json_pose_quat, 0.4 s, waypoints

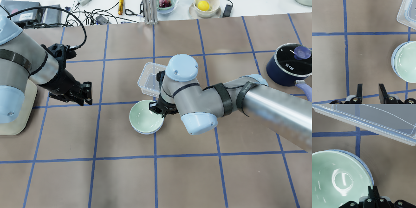R 456 -41 77, 0 17 -99, 0 -99 -17, 2. L 454 210 223, 0 -19 -98, 1 -98 19, 26. Camera 165 -38 793, 43 3 -90, -3 -100 -5
{"right": {"position": [0.456, -0.041, 0.077], "rotation": [0.085, -0.996, -0.001, -0.001], "gripper": 0.002}, "left": {"position": [0.454, 0.210, 0.223], "rotation": [0.096, 0.995, 0.004, 0.000], "gripper": 0.026}}

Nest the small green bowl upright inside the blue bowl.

{"right": {"position": [0.455, -0.040, 0.073], "rotation": [0.089, -0.996, -0.001, -0.001], "gripper": 0.026}}
